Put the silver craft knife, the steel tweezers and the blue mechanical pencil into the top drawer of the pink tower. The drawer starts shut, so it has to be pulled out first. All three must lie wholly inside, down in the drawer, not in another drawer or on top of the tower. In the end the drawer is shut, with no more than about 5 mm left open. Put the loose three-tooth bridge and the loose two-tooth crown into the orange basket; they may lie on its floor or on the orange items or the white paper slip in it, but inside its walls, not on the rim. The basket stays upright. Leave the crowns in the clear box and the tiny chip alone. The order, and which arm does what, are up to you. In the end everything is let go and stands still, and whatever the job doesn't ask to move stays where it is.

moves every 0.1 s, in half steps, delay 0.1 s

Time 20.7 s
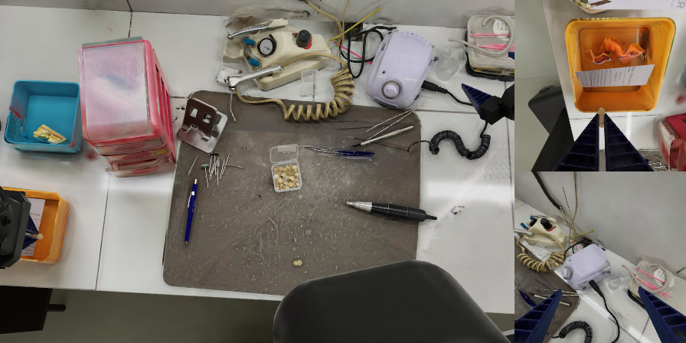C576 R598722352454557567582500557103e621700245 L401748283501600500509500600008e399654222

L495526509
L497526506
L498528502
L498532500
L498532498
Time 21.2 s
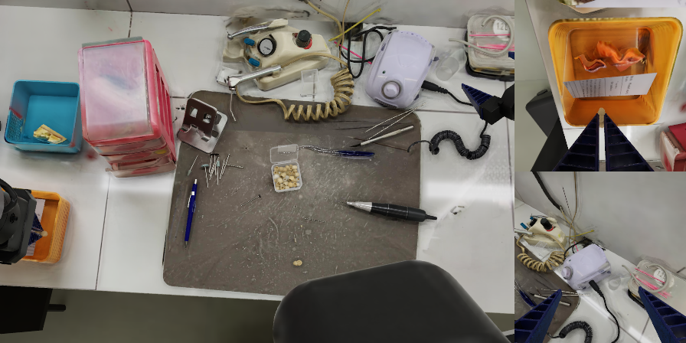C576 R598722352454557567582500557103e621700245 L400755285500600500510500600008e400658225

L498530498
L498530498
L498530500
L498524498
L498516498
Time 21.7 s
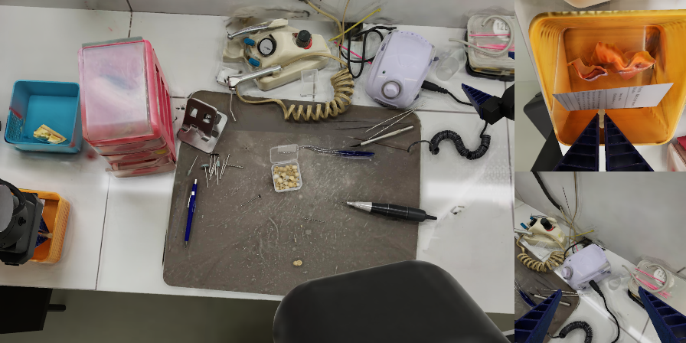C576 R598722352454557567582500557103e621700245 L400762285500600500510500600008e400662226

L498508498500502500510
L498504500500502500510
L498502500500500500506
hold
hold
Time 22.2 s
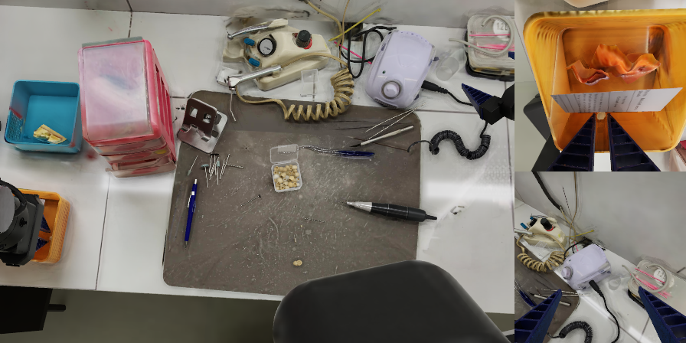C576 R598722352454557567582500557103e621700245 L400762284500600500510500599017e400662226

hold
L500468500
L500436500
L519414492502502500511
L543412477502502500511
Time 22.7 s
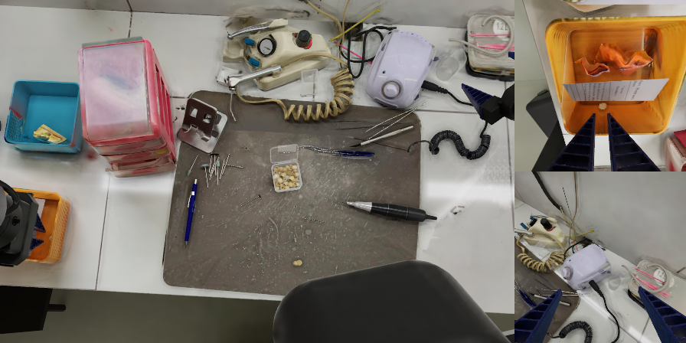C576 R598722352454557567582500557103e621700245 L401752283500600500509500600021e399656223

L566422460500502500506
L575434453
L571446453
L562454460
L535474478
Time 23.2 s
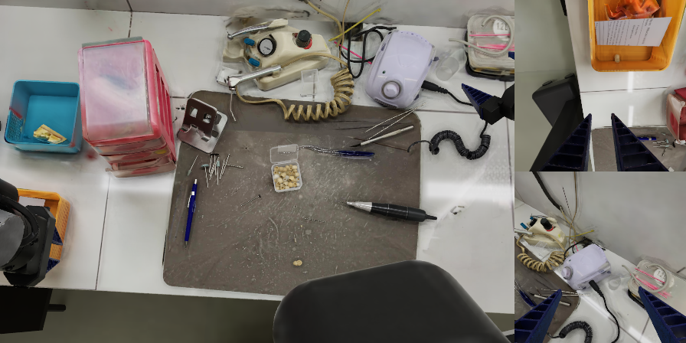C576 R598722352454557567582500557103e621700245 L418736272500600499509500600027e398643215

L513490496
L500498502
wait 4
L505500505502504500500e500502502
L521510511501512496500e498514512
L544522518501526492500e499530526
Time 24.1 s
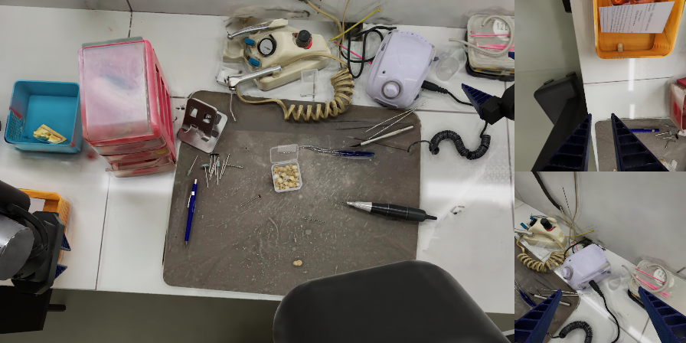C576 R598722352454557567582500557103e621700245 L420735272501600500513500599027e399642215

L563534524502536488500e501542538
L585540529502548486500e505552553
L606544534504560484500e513558568
L625544532504570484500e524560580
L637542530506578487500e534560591
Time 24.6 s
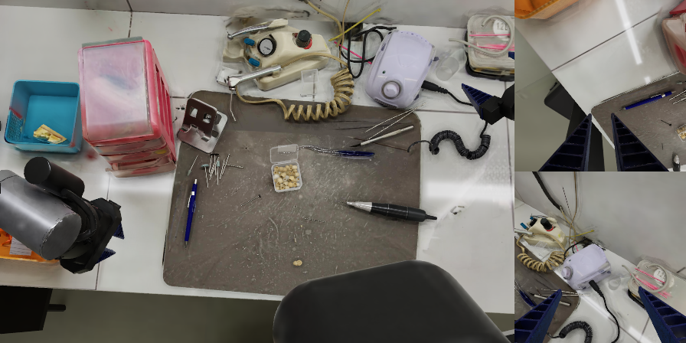C576 R598722352454557567582500557103e621700245 L446746281514599500559492580027e402654230

L646538523508586487500e550556597
L651534514509592489500e563548601
L651532506511596493500e579538603
L646528493513602496500e592528601
L635526483514602500500e603516594
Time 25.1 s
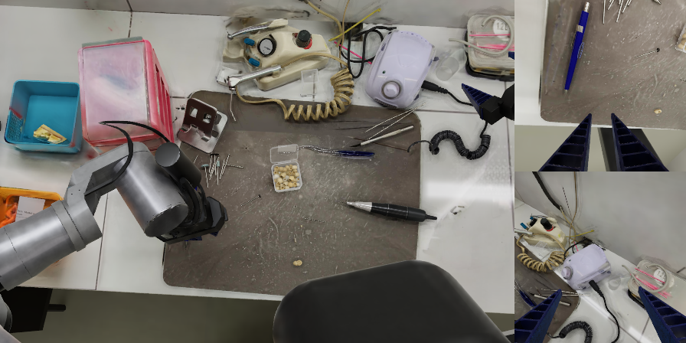C576 R598722352454557567582500557103e621700245 L482754284521598494597480515027e417666253

L622524478516602504500e610508583
L606522474515600506500e614500571
L589522469515594508500e612494557
L570522473515588510500e605490542
L556522475515580512500e599488531
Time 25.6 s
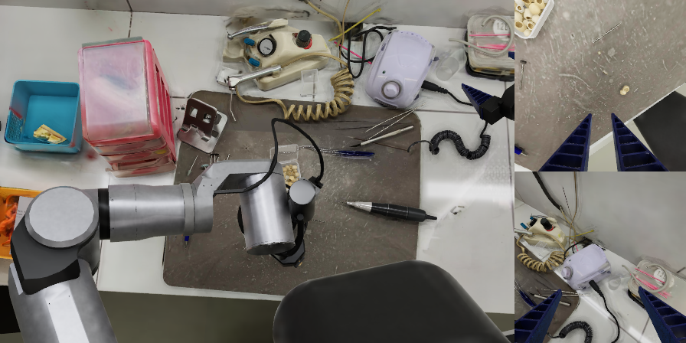C576 R598722352454557567582500557103e621700245 L513760276510599493564489424027e446667272

L541520481513568512500e586486521
L526516483511554511500e569488513
L517512492509540509500e552492507
L507508495505524505500e530494504
L500504500502508502500e510496501
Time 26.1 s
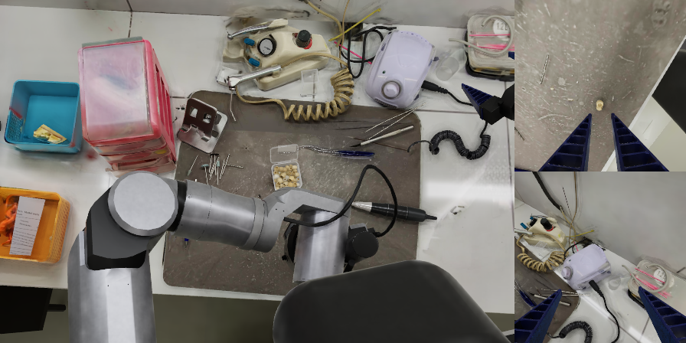C576 R598722352454557567582500557103e621700245 L520763272501600499527499404027e463665276

hold
hold
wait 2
L500506502500506502500
L499512504500512502500
L500518502500510500500
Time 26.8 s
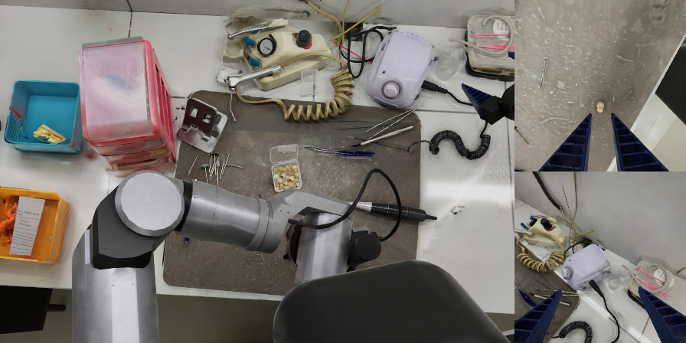C576 R598722352454557567582500557103e621700245 L520765272499600499520500402027e464665276

L500522500
L500522498
L500520500
L500514500
L498510498
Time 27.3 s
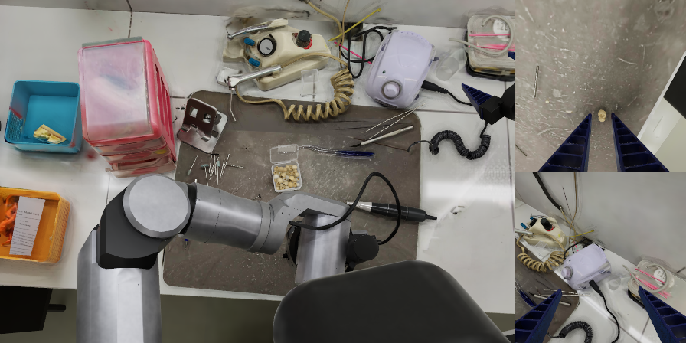C576 R598722352454557567582500557103e621700245 L520769273500600500519500402027e465668276

L500506498500502500479e497514496
L500504498500502500479e496514497
L500502498500500500489
hold
hold
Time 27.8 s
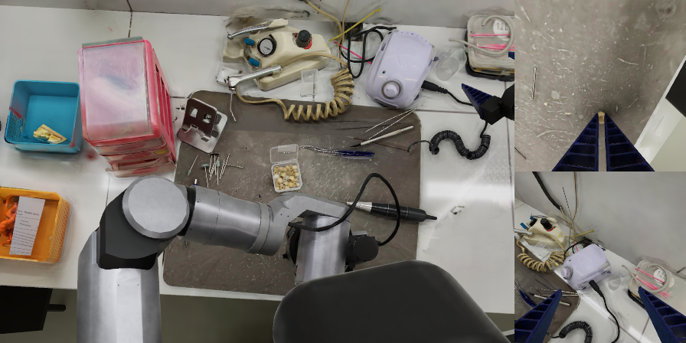C576 R598722352454557567582500557103e621700245 L520769272500600500518500402009e464668276

hold
L488472498
L478444499
L449430505
L421434504
L407436502
L411434498
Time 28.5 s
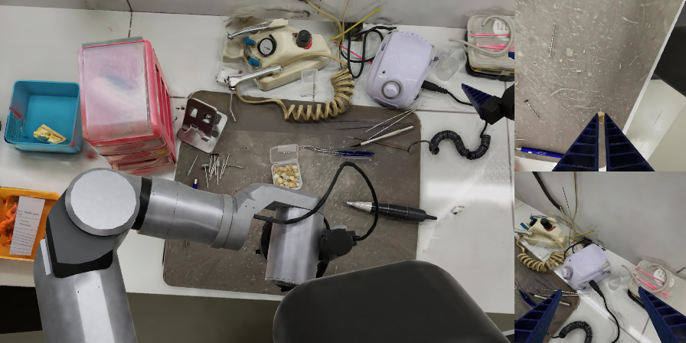C576 R598722352454557567582500557103e621700245 L504754273500600500518500402009e448657274

L411434500
L411436502
L409436502
L409434502
L421442502
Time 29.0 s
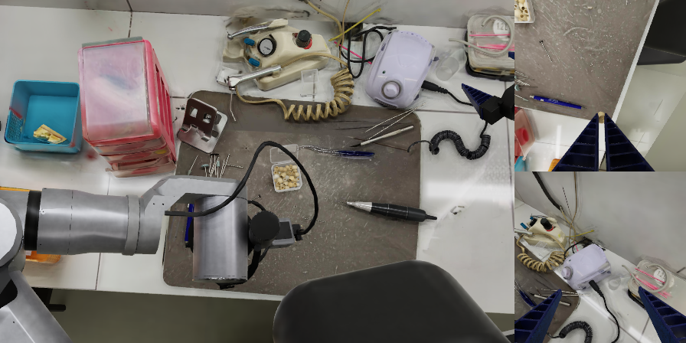C576 R598722352454557567582500557103e621700245 L480737273500600499518499402009e426644264

L433452503
L464474501
L492492501
hold
hold
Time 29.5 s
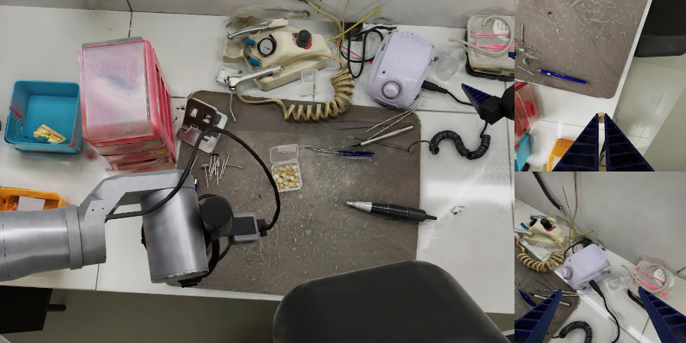C576 R598722352454557567582500557103e621700245 L472731274500600500518500402009e417638255

hold
L502498502500496500500e498502500
L501498510502488498500e496506497
L499502524503476496500e493514495
L497502538505464495500e489522492
L494500548505454493500e487528490
L487502553505444491500e483532488
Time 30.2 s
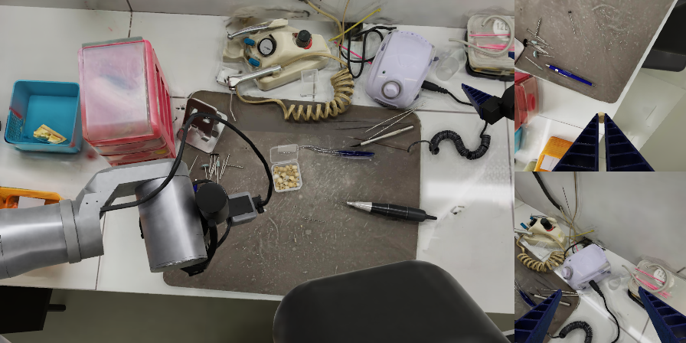C576 R598722352454557567582500557103e621700245 L473731280503600503542501409009e416642254

L478502560505434491500e482536486
L468504562503428490500e482540484
L455506565503420490500e481544479
L440510561501414490500e479544475
L427512553499408490500e480544469
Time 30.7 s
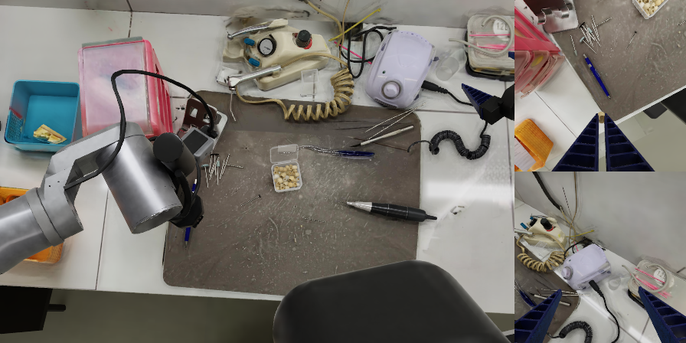C576 R598722352454557567582500557103e621700245 L464732296508599510590497456009e411652249

L411516545497404492500e480542467
L401520535495404491500e480540465
L390524522493402493500e481538461
L382528507491402495500e483536459
L380530492489406494500e483532457
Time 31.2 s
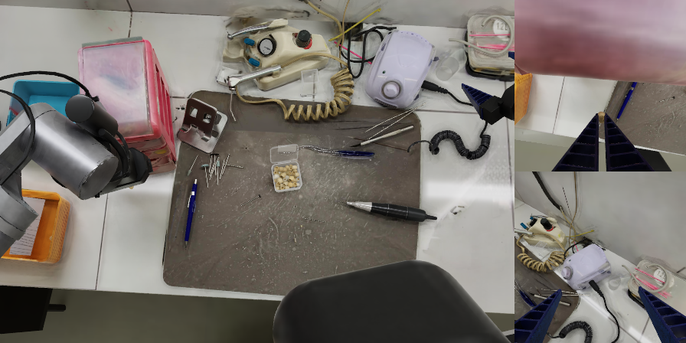C576 R598722352454557567582500557103e621700245 L442736304505599512593491534009e407661242

L380530480488410496500e485528458
L383528469490414499500e487524458
L394528460490422499500e487520458
L403526455490430499500e491516464
L417522457490440501500e494512471
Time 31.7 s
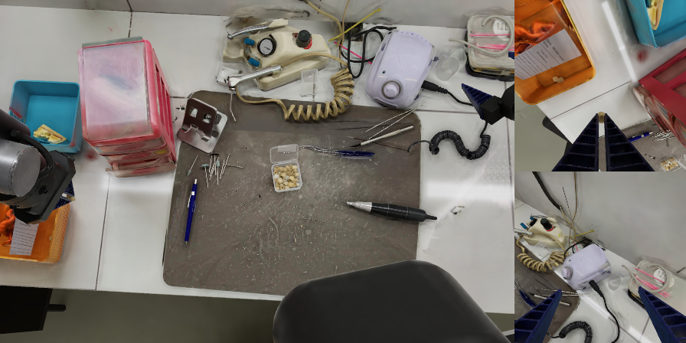C576 R598722352454557567582500557103e621700245 L412744297502600505536495593009e403668231

L433516461492452501500e495508477
L452512469494466501500e496506481
L469508478496480501500e497504490
L485504490498492502500e499502496
L493502495
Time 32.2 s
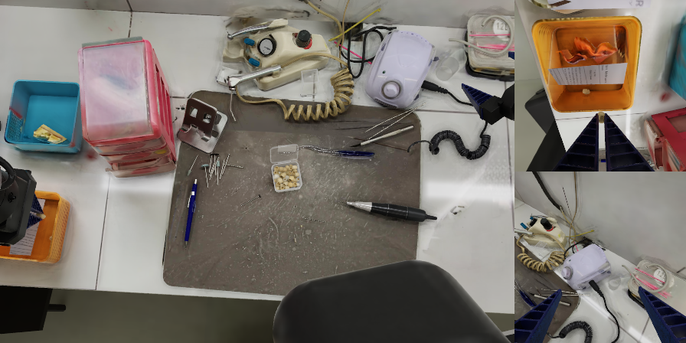C576 R598722352454557567582500557103e621700245 L402746291500600501511499599009e402670227

L494500497
L496500497
L496500497
L496500497
L496500497
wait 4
L498512500
L498522500
L502528502
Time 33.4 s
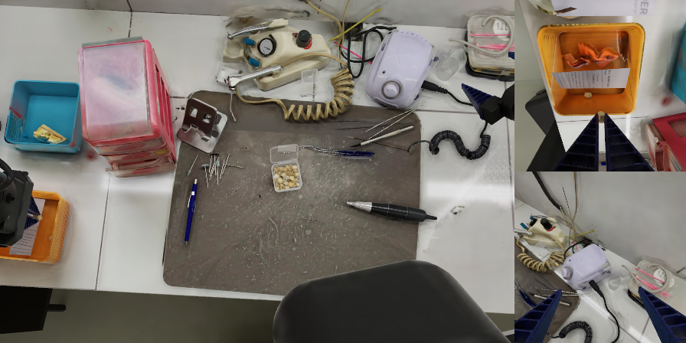C576 R598722352454557567582500557103e621700245 L401748291499600500510500599009e403670227

L502526502500498498500
L502526502
L502528500
L504528501
L504528501
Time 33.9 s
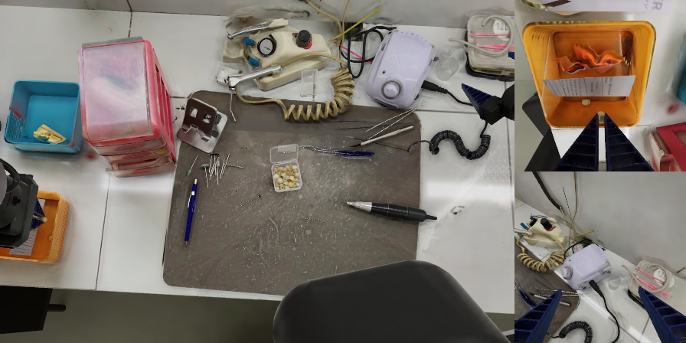C576 R598722352454557567582500557103e621700245 L401755291500600500509500600009e404673228

L502528500
L502528500
L504528501
L504526501
L502522500
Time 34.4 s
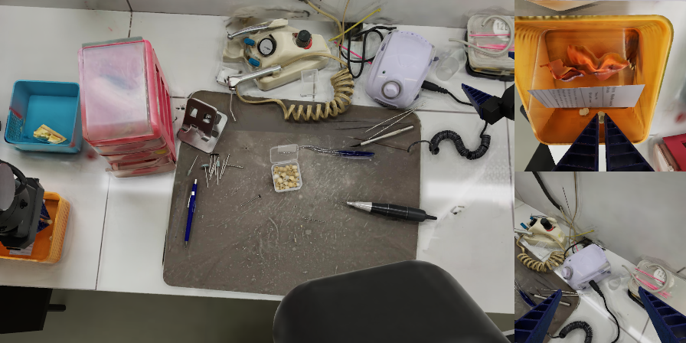C576 R598722352454557567582500557103e621700245 L401761291500600500509500600009e405676228

L502516502
L504510503500502500509
L504504503500502500509
L504500503500500500506
L504500503
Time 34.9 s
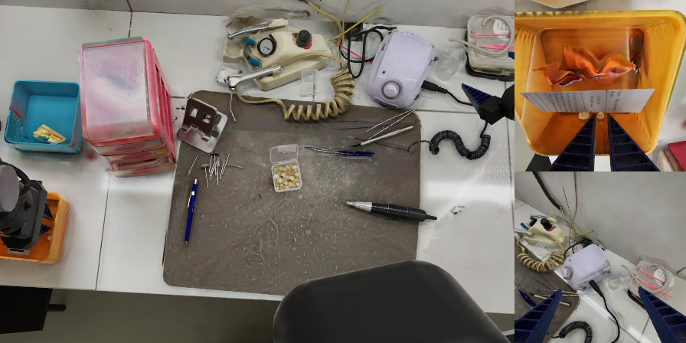C576 R598722352454557567582500557103e621700245 L400763291500600499509501600017e406677229

L504500503
L503500504
L504470503
L500440500
L513418492506508501511
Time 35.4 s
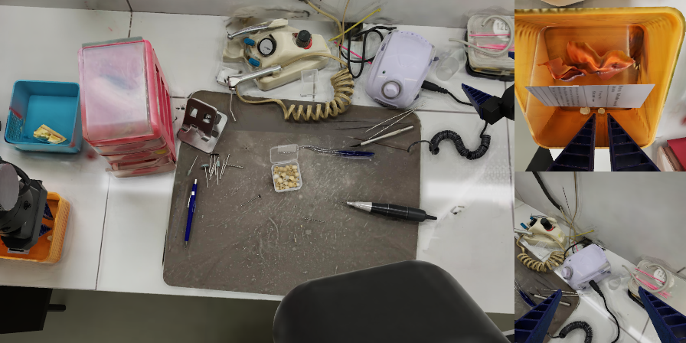C576 R598722352454557567582500557103e621700245 L401760290500600499509501600017e405675228

L531414480506516503511
L550426456505526507506
L563438448509532507500
L563452448507532507500
L554458457505528507500
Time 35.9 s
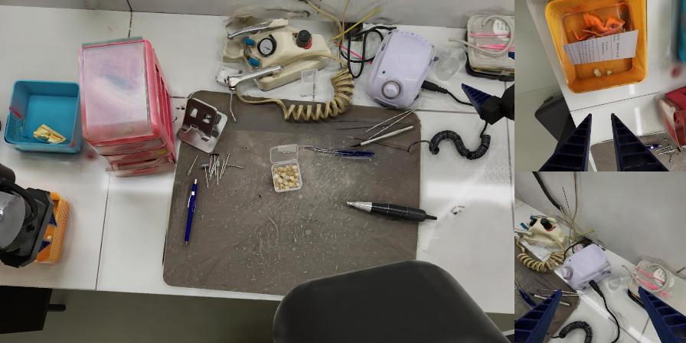C576 R598722352454557567582500557103e621700245 L413740281495600506531496595027e399663216

L531476478504514503500
L509492493
hold
hold
hold
